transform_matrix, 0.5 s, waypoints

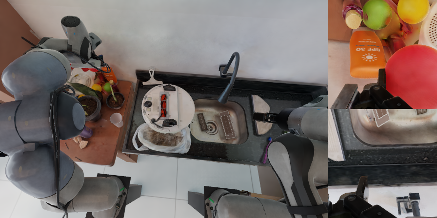R 345 -364 388, 47 1 -88, 1 100 1, 88. L 655 507 241, 18 20 -96, -22 96 16, 68. Camera 66 18 949, 44 5 -90, 10 -99 0
right matrix: -0.884 0.006 0.468 0.345 0.010 1.000 0.006 -0.364 -0.468 0.010 -0.884 0.388; gripper: 0.088
left matrix: -0.957 -0.224 0.181 0.655 -0.187 0.961 0.204 0.507 -0.220 0.162 -0.962 0.241; gripper: 0.068

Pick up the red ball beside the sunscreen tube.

right matrix: -0.884 0.006 0.467 0.332 0.011 1.000 0.009 -0.318 -0.467 0.014 -0.884 0.381
left matrix: -0.959 -0.221 0.179 0.596 -0.184 0.963 0.199 0.437 -0.217 0.157 -0.964 0.327; gripper: 0.055
